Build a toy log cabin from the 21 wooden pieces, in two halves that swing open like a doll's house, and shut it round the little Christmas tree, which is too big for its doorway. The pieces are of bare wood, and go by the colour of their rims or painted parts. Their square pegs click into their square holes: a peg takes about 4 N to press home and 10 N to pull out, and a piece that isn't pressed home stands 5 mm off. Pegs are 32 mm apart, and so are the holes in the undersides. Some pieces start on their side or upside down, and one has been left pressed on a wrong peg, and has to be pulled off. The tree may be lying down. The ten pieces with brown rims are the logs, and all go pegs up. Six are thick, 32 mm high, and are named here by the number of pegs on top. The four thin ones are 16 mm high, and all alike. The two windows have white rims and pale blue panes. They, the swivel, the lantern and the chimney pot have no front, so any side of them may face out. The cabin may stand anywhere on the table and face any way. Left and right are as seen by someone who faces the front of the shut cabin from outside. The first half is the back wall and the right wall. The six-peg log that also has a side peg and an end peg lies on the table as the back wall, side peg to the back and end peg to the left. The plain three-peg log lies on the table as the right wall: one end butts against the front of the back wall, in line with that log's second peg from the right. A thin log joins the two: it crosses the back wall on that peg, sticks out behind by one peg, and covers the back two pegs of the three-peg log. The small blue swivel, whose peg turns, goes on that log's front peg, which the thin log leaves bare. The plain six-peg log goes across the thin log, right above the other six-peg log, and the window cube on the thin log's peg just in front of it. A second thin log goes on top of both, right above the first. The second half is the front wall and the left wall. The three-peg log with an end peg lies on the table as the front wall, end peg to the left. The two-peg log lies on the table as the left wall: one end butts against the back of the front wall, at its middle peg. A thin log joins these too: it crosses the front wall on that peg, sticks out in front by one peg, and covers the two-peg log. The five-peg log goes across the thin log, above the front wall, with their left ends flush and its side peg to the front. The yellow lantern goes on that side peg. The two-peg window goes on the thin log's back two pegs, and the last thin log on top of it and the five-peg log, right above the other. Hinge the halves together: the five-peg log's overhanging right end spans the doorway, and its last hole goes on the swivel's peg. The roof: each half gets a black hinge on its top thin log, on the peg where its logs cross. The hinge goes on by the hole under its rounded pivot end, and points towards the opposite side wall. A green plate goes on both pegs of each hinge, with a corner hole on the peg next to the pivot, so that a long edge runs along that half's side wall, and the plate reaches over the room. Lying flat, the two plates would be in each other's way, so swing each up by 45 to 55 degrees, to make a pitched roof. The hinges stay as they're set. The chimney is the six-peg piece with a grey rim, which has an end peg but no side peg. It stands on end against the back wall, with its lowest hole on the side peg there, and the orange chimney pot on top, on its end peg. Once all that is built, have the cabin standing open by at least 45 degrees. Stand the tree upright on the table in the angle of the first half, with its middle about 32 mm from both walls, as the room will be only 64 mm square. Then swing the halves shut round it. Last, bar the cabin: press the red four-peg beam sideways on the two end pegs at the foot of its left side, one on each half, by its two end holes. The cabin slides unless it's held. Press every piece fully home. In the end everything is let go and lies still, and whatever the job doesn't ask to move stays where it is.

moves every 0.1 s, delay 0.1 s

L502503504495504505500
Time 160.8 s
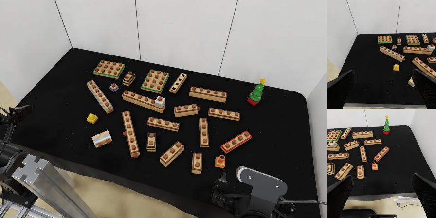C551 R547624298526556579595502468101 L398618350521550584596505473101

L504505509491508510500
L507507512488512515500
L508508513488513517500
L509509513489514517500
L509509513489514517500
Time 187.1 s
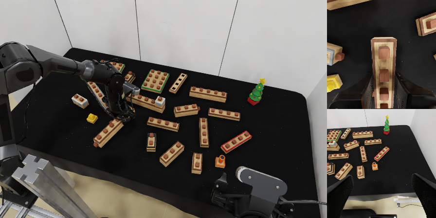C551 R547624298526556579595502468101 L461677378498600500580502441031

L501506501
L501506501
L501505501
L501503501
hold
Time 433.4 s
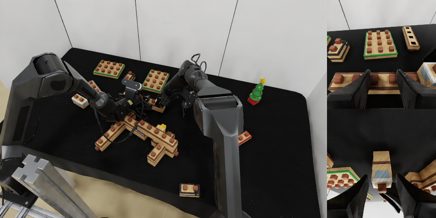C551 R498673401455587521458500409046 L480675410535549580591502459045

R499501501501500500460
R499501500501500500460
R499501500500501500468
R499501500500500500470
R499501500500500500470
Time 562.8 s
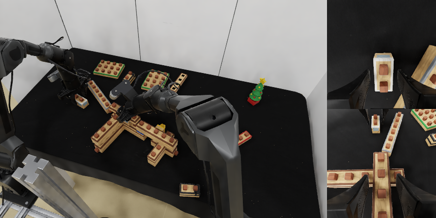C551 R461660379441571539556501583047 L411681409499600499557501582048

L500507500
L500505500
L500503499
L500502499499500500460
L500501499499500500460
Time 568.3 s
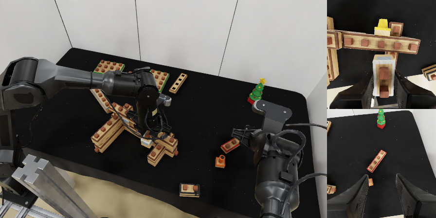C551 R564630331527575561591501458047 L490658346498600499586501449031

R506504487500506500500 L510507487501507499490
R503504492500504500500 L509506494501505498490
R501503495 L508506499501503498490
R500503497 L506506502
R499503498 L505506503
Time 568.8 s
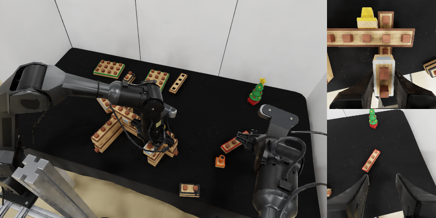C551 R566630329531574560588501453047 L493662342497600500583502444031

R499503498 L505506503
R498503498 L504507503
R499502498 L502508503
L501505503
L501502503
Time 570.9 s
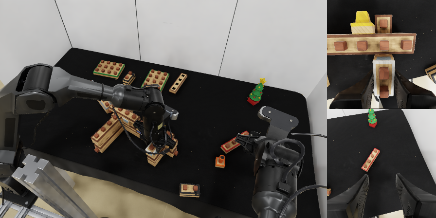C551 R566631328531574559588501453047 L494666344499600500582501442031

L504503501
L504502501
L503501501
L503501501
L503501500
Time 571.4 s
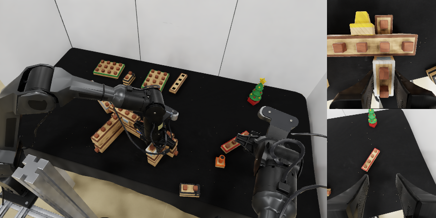C551 R566631328531574559588501453047 L494667344499600500582501442031

L503501500
L502501500
hold
L501501500
hold
L500502500
hold
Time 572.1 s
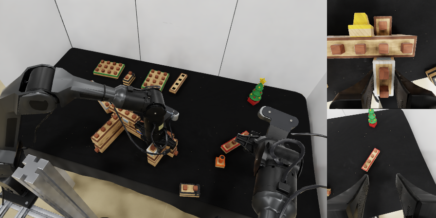C551 R566631328531574559588501453047 L495667344500600500582501442031

L500502500
L499502500
L499502500
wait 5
L500502500
L500503500
L500503500
L500504500
L500504500
L500504500
L500504499
L500504499
L500503500
L500503500
L500503500
L500503500
L498497497
L496490495500499501490
L497492496
L498494497
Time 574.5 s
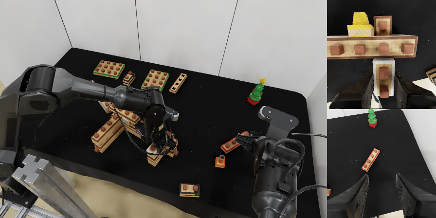C551 R566631328531574559588501453047 L494668344500600500582501443031

L500495499
L501496500500500500490
L500496500
L501496500
L500495500
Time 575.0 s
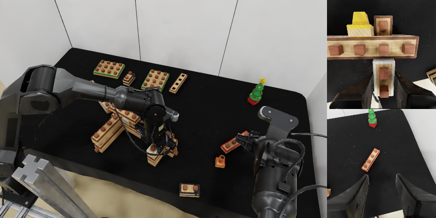C551 R566631328531574559588501453047 L494669344499600500582501443031

L500495500
L500495500
L500495500
L500496500
L500497500
L500498500
hold
L500499500
L499500500
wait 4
L500500500
L501500500
L498506500499500502490
L495513499499500504490
L489524498499500507490
L483534496498500510490
L478540495497500513490
L473545494497500515490
L474541494497501514490
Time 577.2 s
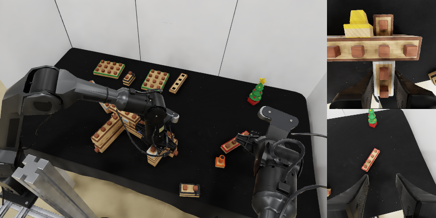C551 R566631328531574559588501453047 L494670344498600500582501443031

L475539493497501513490
L476538493497501513490
L476538493497500513490
L486523496498500508490
L496508498500500502490
L500501499500500500490
L502495500500500499490
L501497500
L501498500
L501498500
L501498500
L501498501
L501498501
L501498500
L501498500
L501498500
L501498501
L501498501
L501498500
L502498500
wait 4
L500499500500500499518
L500500500500500499518
L500500500500500500515
L498501499
L497503499
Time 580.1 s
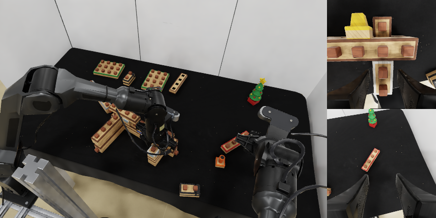C551 R566631328531574559588501453047 L496669345500600500582500443048

L498503499
L498503499
R501497510499500501500 L498491499500500500500
R502493521498500502500 L500479500500500499500
R502489533498500503500 L497467503501500498500
R503490540496500502500 L495458507501500496500
R502492540496501502500 L494458510501499496500
R500495540496501501500 L488465518501498496500
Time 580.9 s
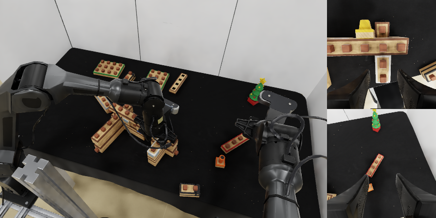C551 R567627340529576558588503453047 L495657346504600502582497443048

R498498541495501501500 L483471526501497496500
R496500542495501501500 L479475531501497495500
R497502529496501501500 L482485522500498497500
R495502528497502500500 L480489520501498497500
R493504532497502500500 L477490522501497497500
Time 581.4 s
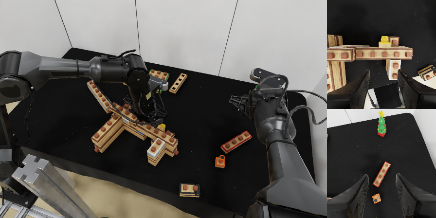C551 R565628355527579555588502453047 L488647357510599504584494447048

R491505539497502500500 L475488527501497495500
R494504528497501499500 L483490522501497495500
R492505527 L481491521502497495500
R490507530 L477491522503497495500
R486509536 L473489525503497494500
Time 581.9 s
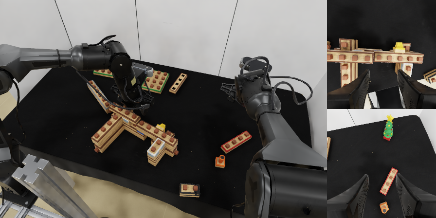C551 R561630369528580553588502452047 L479643366515599507586490450048

R490507527 L480492520503497495500
R489508526498502498500 L479492518503497495500
R486510528498502498500 L475492519504497495500
R482512533499502498500 L469490521505496495500
R487509524 L477492517504497496500
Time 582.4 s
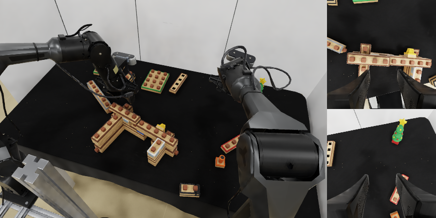C551 R555634382528580553588501452047 L467638376520597513588488454048

R486510523 L476493515504497496500
R483512525 L471493515505496496500
R479515530500502497500 L466492516506496495500
R484511522500502497500 L475494513505497496500
R484512521500502497500 L474495511506497496500
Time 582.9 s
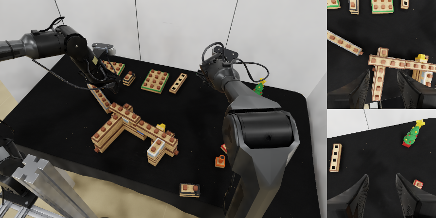C551 R547639392530579553587500451047 L454635383524595521590487459048

R481513522 L470495511507496496500
R476516526501501498500 L463494512508495496500
R482513519 L473495509506496497500
R482513517501501497505 L473495507507496497500
R478514519501501497505 L468496505508495498500
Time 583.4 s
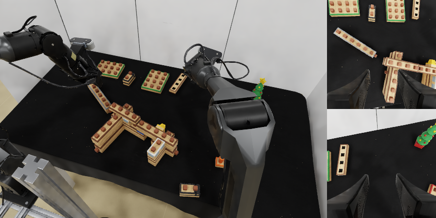C551 R539645401531578554587500451049 L441632386525592531592487463048

R473517523502501497500 L461496506509494498500
R480514516 L472497505507496498500
R480515514501501498500 L472498503508496499500
R478516515502502497500 L468498501509494499500
R472518518503501497500 L461498499511493500500
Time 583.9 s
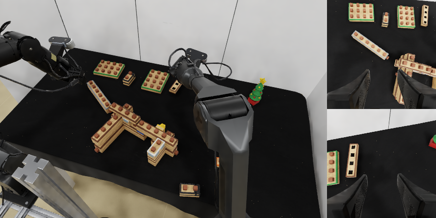C551 R528652409531576557588500452051 L427631387523587543594490469048

R479514513502501497500 L471498500509495500500
R479515511502501498500 L471500498509495501500
R476517512502501498500 L467501496510494501500
R471520513503501497500 L461502494512492502500
R478515509502501497500 L473501496509494502500
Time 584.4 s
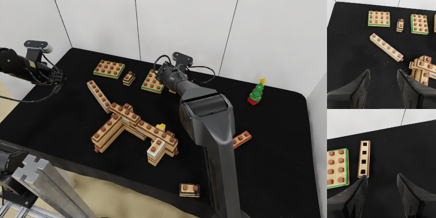C551 R517660414531574560588501453051 L411631385517581556597496477048

R480516509503501497500 L479501496508495502500
R483516510503502498500 L482501496507496502500
R483517510503502498500 L481502496507496502500
R484516507502501498500 L485502497506496502500
R488511506502501497500 L489501498504497501500
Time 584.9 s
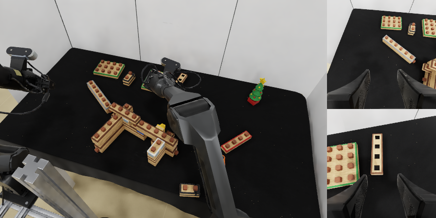C551 R508669418531572562588503454051 L402632382510576564599502483048

R496508506502501497500 L494500500503498500500
R501507507501501497500 L497500501
R504506507
R504505507 L500500502
R505505506 L500500502
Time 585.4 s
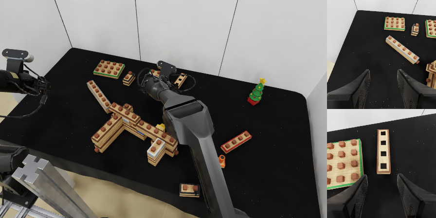C551 R506672420531571563589503454051 L401632382508575565599503484048

R506505506 L501500502
R506506506
R505504505
R504502503
R503500501
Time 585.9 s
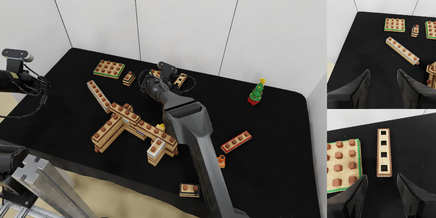C551 R507674422531571563589502453051 L401632382509575566599502484048

R503499501
R503499501
R503499501
R503499500
R503499500
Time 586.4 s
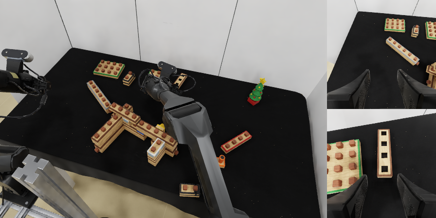C551 R507674422532571563588502453051 L401632382509575566599502485048

hold
hold
hold
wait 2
R503506505501501501500
R505511508
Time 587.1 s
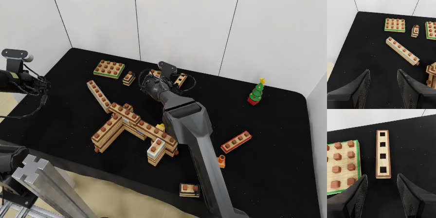C551 R508675423533571563588501453051 L401632382509575566599502485048

R507514510
R505512509
R502508508
R501506508
R500505507
